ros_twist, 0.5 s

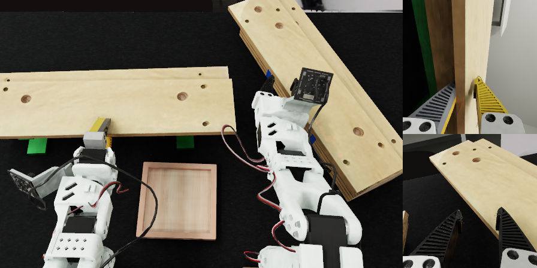R 291 -144 113, 95 -5 -32, -10 -99 -13, 26. L 213 114 120, 95 -1 -31, 31 -1 95, 11. Camera -13 -6 573, 43 -3 -90, 0 -100 3

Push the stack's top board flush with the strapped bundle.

right_twist: {linear: {x: 0.000, y: 0.000, z: 0.000}, angular: {x: 0.00, y: 0.00, z: 0.00}}
right_gripper: {position: 0.025}
left_twist: {linear: {x: 0.008, y: 0.000, z: 0.048}, angular: {x: 0.00, y: -0.16, z: 0.01}}
left_gripper: {position: 0.000}
